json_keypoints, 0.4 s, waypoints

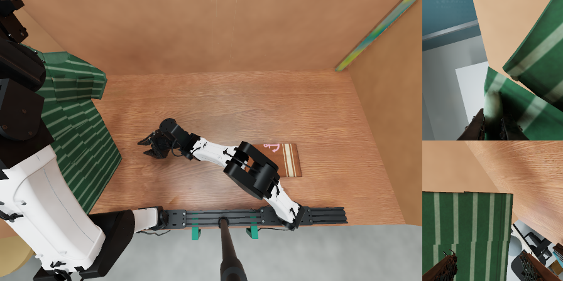R 276 319 133, -5 95 -31, -56 -28 -78, 42. L 279 422 642, 38 92 2, -23 12 -97, 11. Camera 67 35 782, 34 0 -94, -3 -100 -2
{"right": {"points": [281.6, 204.9, 170.0, 293.1, 327.6, 157.2, 258.6, 310.3, 109.1]}, "left": {"points": [233.4, 311.4, 639.8, 275.4, 424.2, 627.0, 282.7, 420.6, 657.2]}}

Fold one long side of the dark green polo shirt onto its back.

{"right": {"points": [281.4, 204.6, 169.1, 293.1, 327.4, 156.4, 258.0, 309.7, 107.7]}, "left": {"points": [233.2, 311.4, 640.1, 276.5, 423.5, 632.6, 281.2, 421.2, 651.9]}}
